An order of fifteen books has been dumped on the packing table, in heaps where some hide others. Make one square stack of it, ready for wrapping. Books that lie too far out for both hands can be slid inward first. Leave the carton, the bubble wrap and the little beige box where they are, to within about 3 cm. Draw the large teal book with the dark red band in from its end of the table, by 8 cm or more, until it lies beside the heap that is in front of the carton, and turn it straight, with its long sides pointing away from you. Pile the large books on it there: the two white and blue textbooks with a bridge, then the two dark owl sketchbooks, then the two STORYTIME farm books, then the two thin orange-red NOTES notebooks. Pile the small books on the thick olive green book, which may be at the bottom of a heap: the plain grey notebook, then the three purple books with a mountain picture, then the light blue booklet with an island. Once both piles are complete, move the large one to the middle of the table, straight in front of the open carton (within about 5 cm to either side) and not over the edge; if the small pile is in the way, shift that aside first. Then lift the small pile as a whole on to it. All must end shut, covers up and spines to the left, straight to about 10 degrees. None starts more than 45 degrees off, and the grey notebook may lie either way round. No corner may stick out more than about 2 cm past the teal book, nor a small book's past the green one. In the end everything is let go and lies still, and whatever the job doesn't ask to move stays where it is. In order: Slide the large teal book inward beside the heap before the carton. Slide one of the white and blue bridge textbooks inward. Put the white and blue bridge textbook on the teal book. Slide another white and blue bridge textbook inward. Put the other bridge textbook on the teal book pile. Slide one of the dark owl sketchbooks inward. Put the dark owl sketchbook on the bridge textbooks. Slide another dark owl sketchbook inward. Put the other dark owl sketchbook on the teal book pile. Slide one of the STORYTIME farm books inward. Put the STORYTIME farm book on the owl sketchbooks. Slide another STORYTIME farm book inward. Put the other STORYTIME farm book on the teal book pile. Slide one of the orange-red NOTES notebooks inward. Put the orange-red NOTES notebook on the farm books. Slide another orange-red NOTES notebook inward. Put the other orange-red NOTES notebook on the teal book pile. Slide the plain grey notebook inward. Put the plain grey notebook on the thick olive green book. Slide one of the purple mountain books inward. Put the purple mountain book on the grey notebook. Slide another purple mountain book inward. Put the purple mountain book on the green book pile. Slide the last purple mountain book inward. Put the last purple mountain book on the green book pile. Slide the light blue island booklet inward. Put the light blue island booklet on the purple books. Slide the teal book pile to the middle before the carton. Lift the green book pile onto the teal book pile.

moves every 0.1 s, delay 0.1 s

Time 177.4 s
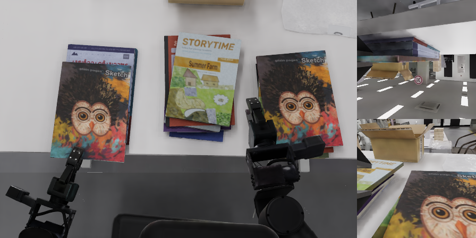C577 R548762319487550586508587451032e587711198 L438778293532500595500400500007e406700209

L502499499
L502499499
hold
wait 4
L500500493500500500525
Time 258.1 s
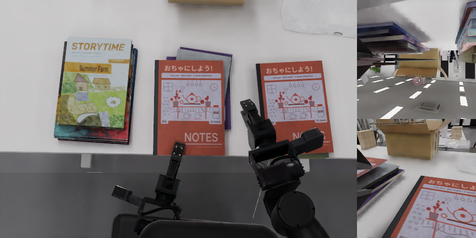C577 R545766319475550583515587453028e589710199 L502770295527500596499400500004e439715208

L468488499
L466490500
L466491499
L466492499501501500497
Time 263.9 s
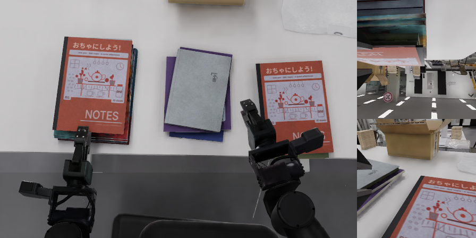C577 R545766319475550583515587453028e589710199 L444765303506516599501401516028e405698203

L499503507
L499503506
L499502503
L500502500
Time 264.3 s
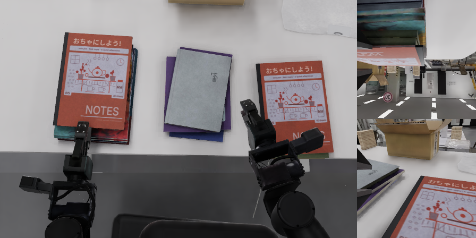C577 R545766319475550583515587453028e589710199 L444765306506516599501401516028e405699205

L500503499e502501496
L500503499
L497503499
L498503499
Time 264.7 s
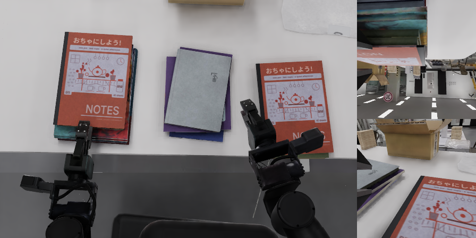C577 R545766319475550583515587453028e589710199 L445765306506516599501401516028e406699204

L498502499
hold
hold
hold
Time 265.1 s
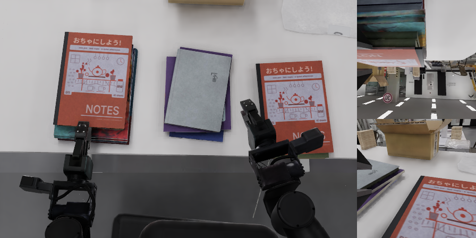C577 R545766319475550583515587453028e589710199 L444765306506517598501401517028e406699204

hold
R513502497 L500499488
R526503494 L500497476
R529503494500499500500 L516499482498503500500
R523502495 L531500495497505500500
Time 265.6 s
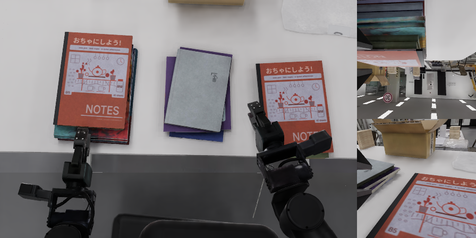C577 R551767318475550583514587453028e593708197 L444765301506517598501401517028e405698202

R521502496 L538499502497505500500
R514502497 L527498502498503500500
R514502497 L527498502499504500500
R517502496 L533500502498505500500
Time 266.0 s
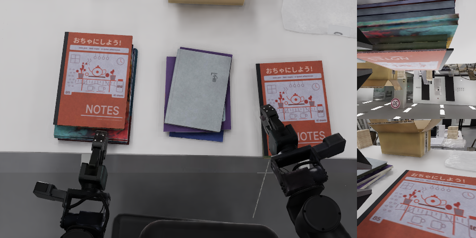C577 R558767316474549583514587453028e598706196 L456765300512521597504402521028e408700202

R522503495 L539500503497505500500e515511501
R515503496 L527499502498504500500e512508499
R515503496 L525500501498503499500
R517503496 L532501502497504500500
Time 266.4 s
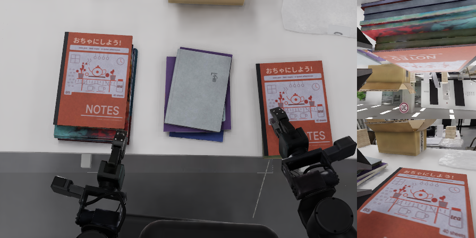C577 R564768314474549583514587453028e601704194 L468765300518525595506403524028e412704203

R522504495 L539500503497506500500
R515503496 L526499502499504500500
R515503496 L525500502499504500500
R517502496 L533502502497505501500
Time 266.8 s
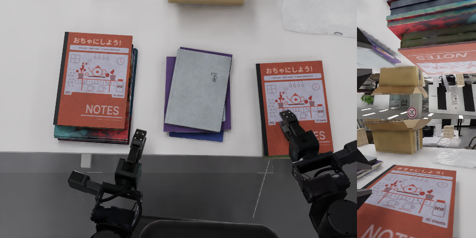C577 R570769313474549583514587453028e604701193 L480766300524529593509404527028e417707205

R522503496499499499500 L539500503497505501500
R515503497 L527499502499503500500
R516502497e502497496 L526500502499504500500
R517503495e503497495 L532502502497505501500
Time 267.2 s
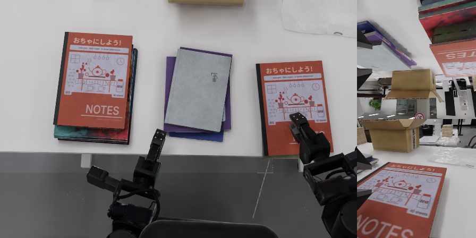C577 R577769311473550582515587453028e608699193 L492767300529533590512406530028e422710208

R523503495 L539501503497506500500e521509504
R515502496 L528500502499504499500e516506501
R515502497 L524502502498502500500
R517503496 L531503502497504501500
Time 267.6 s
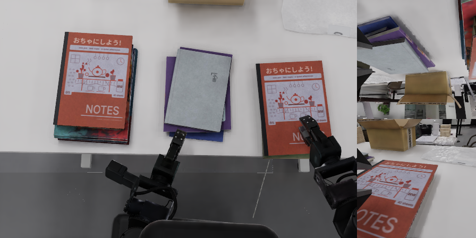C577 R583770309473550582515587453028e609697192 L505768300534537587516407533028e428713210

R523503496 L539500503498506500500
R516502497 L526500503499504500500
R515502496 L526501502498504500500
R517503495 L533504501497505501500
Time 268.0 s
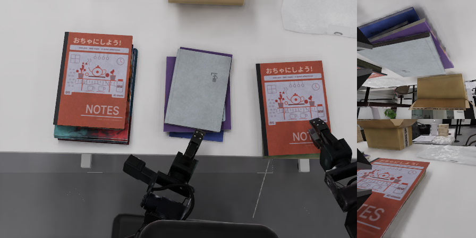C577 R589770308473550582515587453028e612695192 L516769301539540583519408536028e435715213

R522503495 L539503502498506500500
R515502497 L527501503499504500500
R515502497 L526503503498504500500
R518502496 L532506502498505501500
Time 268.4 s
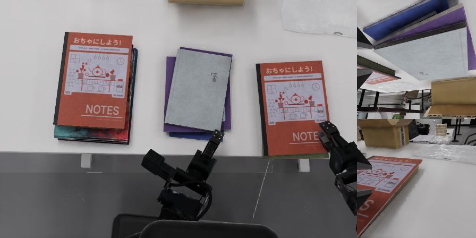C577 R596771306473550582515587453028e614693192 L528771301543544579522410538028e442716217

R522503496 L538506502498506501500
R515502497500499499500 L526503501498504500500
R514502497 L522506502498503500500
R515501497 L522511501498504501500
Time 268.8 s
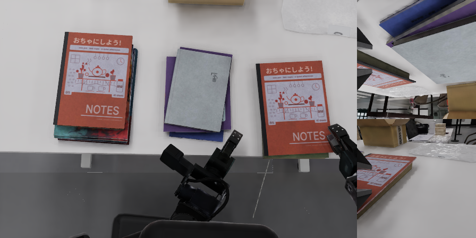C577 R602772304473550582516587453028e616691192 L540774301548547574526412539028e449717221

R515501498 L523509501499504500500
R512500499 L518507501499503500500
R510500499 L515506500e508499514
R508500500 L512504501499502500500e506499515
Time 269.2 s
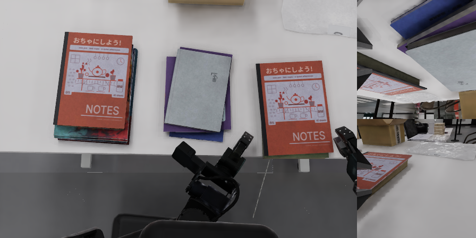C577 R606773303473550582516587453028e618690193 L547779300550550571528413541028e455717224

R506500500 L509500502
R503499501 L504502501
R502499501 L503505499
R502499501 L502506500
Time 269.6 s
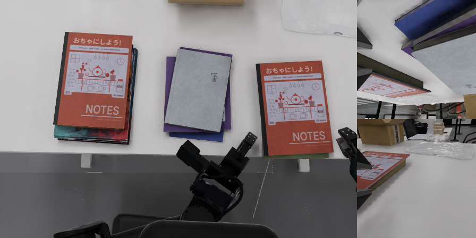C577 R608773302473550582516586452028e618689193 L550780300551550570529413541028e457717227

R501499501 L502506500
R501499501 L501506501e502499509
R501499501 L501504501e500499510
L500503500
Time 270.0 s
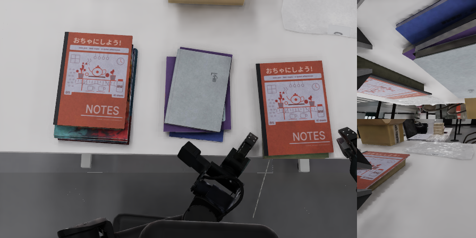C577 R608773303473550582516587453028e618689193 L551782301552549570528413540028e458717228

L498503499
L498503499
L498503499
L498503499
L498503499
L498503499
L498503499
L498503499
L498503499
L498503499
L498503499
L498503499
L498488499
L498473499
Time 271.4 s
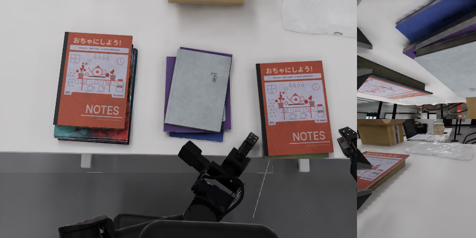C577 R608773303473550582516587453028e618689193 L550782301551550570529413541028e458717229

L502468500
L513481500
L521493502
R500508500 L517501502
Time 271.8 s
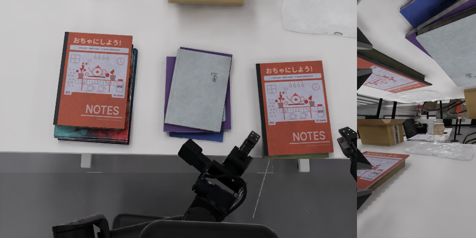C577 R608773303473550582516587453028e618689193 L552775300551551569530414541028e455717230

R500516499 L507507502
R494512498 L505506502
R489503499 L510498503
R489500499 L513494503e509498509
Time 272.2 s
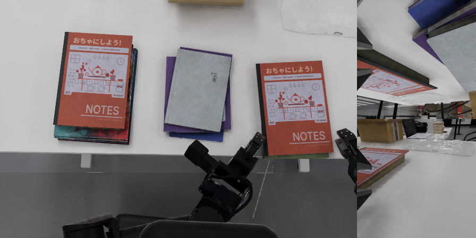C577 R608776303473550582516587453028e617691194 L555778300551551569530414541028e460716230

R489502497 L511495503e508497510
R493502494 L508495500
R493502491 L506494496
R493502481499501501500 L505495487501503499500
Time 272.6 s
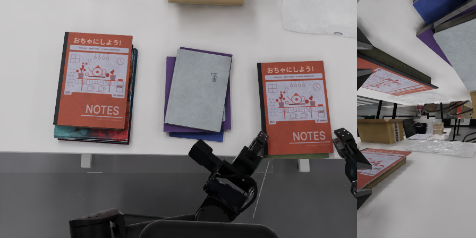C577 R606776302474550583516587453028e616691193 L557778301550551570530414541028e462716232

R494502474500503501500 L504495481501505499500
R493503470499503501500 L502497478501505499500
R494503470499503501500 L502496478501504499500
R495502474 L503496481500503499500
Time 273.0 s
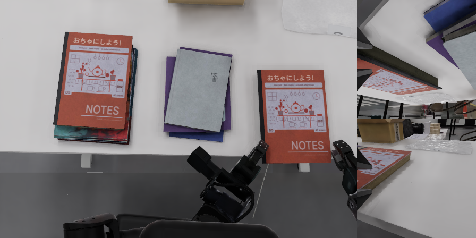C577 R605776294477549584514587453028e615689186 L556777294554550568532414539028e458716230

R495503478499502500500 L503496485500503499500
R496502488e494500489 L503495493e496500503
R495502494 L503496497e498500504
R504500498 L497493501
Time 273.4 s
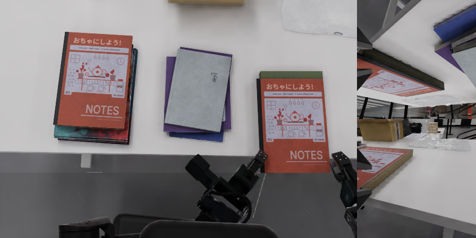C577 R604776288479550584513587452028e614688181 L556778289555551566533414540028e456717229

R512500498 L490493501
R511502497505498502500 L478495496505498497500
R504504496511496504500 L470495491508496495500
R501507495509497504500 L475499489505496496500
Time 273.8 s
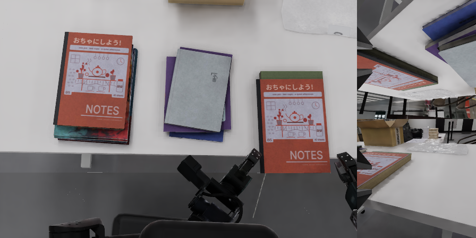C577 R607776287476543587512590458028e615688182 L549776288556546569529411535028e450717228

R501508496509497504500 L475498490506496496500
R500507496512496505500 L471495490508495494500
R500507497509498504500 L474499490505496496500
R500507497509498504500 L475498490506496497500
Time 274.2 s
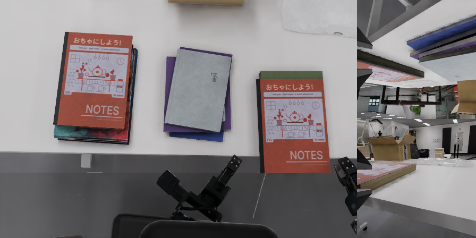C577 R607778285469527591508596474028e613693188 L538775285555535576522406528028e442717221

R499506496512496505500 L470495491508495495500
R499507498508497503500 L474499490505496496500
R499506500509497503500 L474498491506496496500
R499505497513496505500 L471495491508495495500
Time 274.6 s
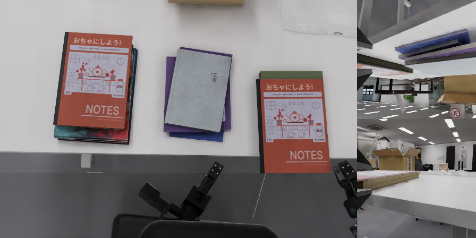C577 R607779283463511592504599490028e609698196 L527774281552524582514403520028e436715215

R499507499509497504500 L474500491506496497500
R484505505503499501500 L475499490506496497500
R472502506 L474497491507496496500
R468501499 L475499491505496497500
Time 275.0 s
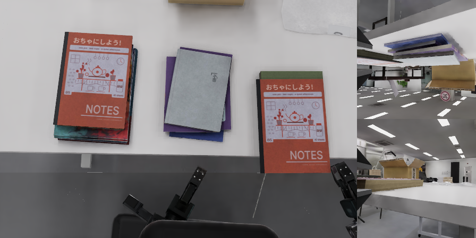C577 R606781283460500592501600500028e604704207 L517773279548514587508401512028e433714210

R482501497 L486499496503498498500e498497489
R486501498 L490498496503498498500
R485501499 L487498497504497498500
R483501499 L489499496503498498500
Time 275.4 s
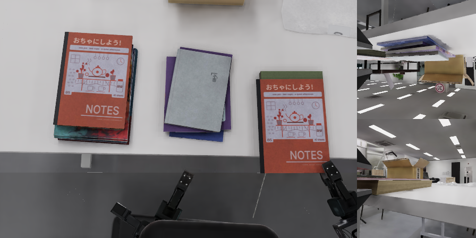C577 R597781284460500592501600501028e603704201 L508773276545507589504400505028e431713205

R486501498 L491498497503498498500
R489500499 L492498498502499498500
R490501499 L493498498502499498500
R491501499 L493497499
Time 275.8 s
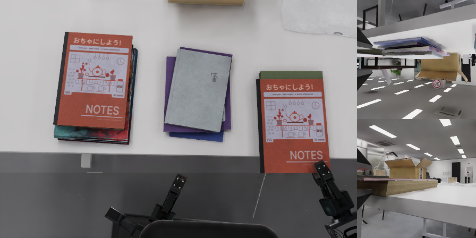C577 R592781284460500592501600501028e602704198 L504773275543503590501400503028e430712204

R491501499 L494498498502499499500
R491501499 L494497499502499499500
R493501499 L497498499
R496501499 L499498500
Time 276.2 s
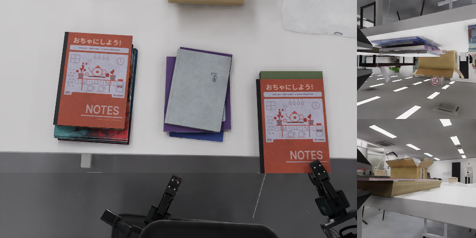C577 R589781284460500592501600501028e601704197 L502773274542501591500400501028e429712203

R498501499 L501497501
R498501499 L501497501
R498501499 L501497501
R498501499 L501497501
L500498501
hold
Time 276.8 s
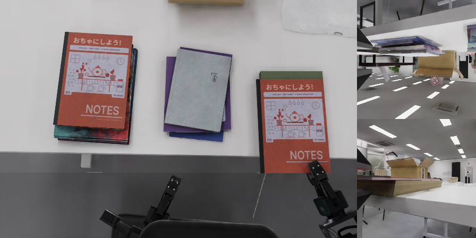C577 R589781284460500592500600501028e601705197 L502773274542501591500400501028e429712203

hold
hold
R500500500500500500472
R500500500500500500472
R500500500500500500484
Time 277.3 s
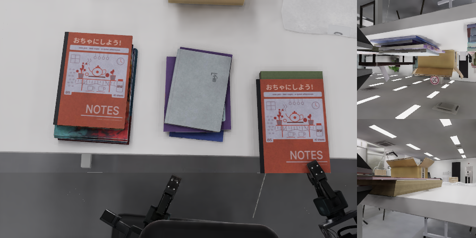C577 R589781284460499592500600501010e601705197 L502772274542500591500400500028e429712203

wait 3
R500500499
R500499499
R489491493
R478484487
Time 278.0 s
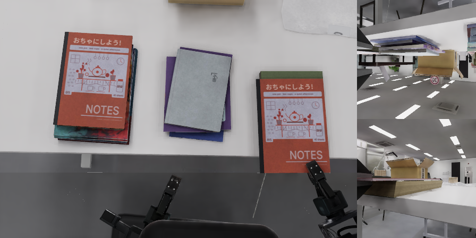C577 R588780284460500592501600500004e601704195 L502772274542500591500400500028e429712203

R474481484
R472484490501501502497
R468486496
R464487499
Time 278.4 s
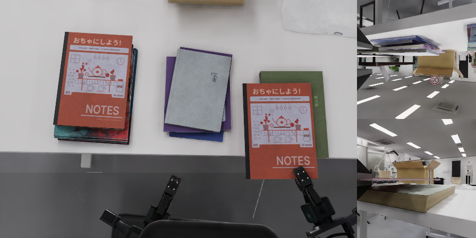C577 R577775280461501592501600499004e600701185 L502772274542500591500400500028e429712203

R478490500
R478492501
R471492502
R462489502
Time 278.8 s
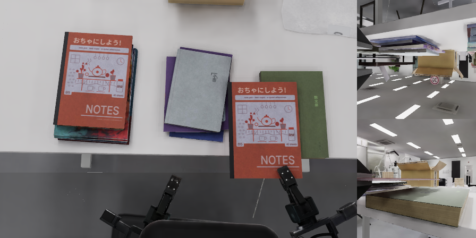C577 R566773280461501592501600499004e596702181 L502772274542500591500400500028e429712203

R477492501e486503491
R478493503501501501497e484504493
R473494505
R463492504
